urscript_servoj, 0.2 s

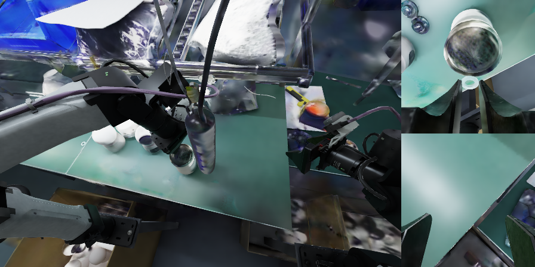R joints -2 67 21 15 -36 -18, 303 -263 222, 72 56 -41, 61 -80 -2, 87. L joints -42 95 86 -65 0 0, 241 126 290, 20 -17 -97, -66 -75 0, 19. Camera 60 -24 695, 49 16 -86, 13 -99 -11
servoj([-0.0365, 1.1637, 0.3667, 0.2654, -0.6264, -0.3069]) # right
rq_move(1) # right
servoj([-0.7315, 1.6622, 1.4943, -1.1420, -0.0004, -0.0070]) # left
rq_move(199) # left

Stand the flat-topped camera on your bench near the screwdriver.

servoj([-0.1384, 1.1257, 0.3081, 0.3223, -0.5166, -0.2357]) # right
rq_move(0) # right
servoj([-0.7430, 1.7056, 1.5081, -1.1273, -0.0024, -0.0095]) # left
rq_move(234) # left
